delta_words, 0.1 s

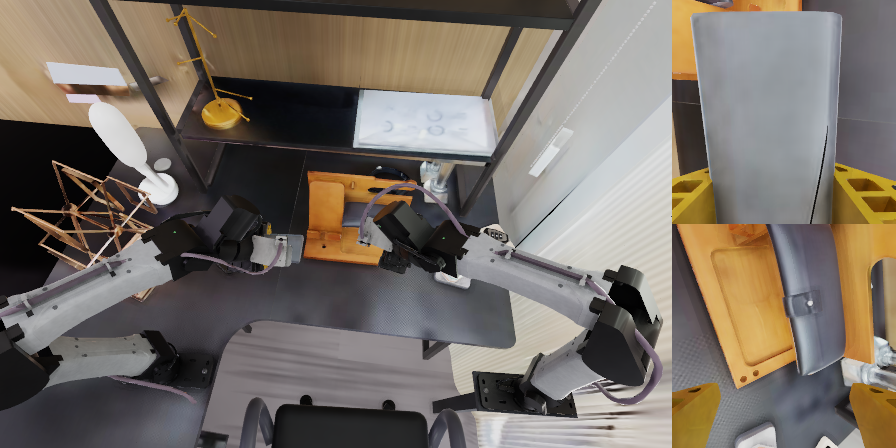R 136 696 376, -11 80 58, 31 -53 79, 82. L -157 678 345, 34 83 44, -8 49 -87, 53. Camera 842, 0 86 51, 100 0 0

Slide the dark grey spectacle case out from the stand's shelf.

R left 28 up 1 away 37 tipaway 8 ccw 10 tipright 9 open 1 L left 8 down 11 near 6 tipnear 1 cw 1 close 11
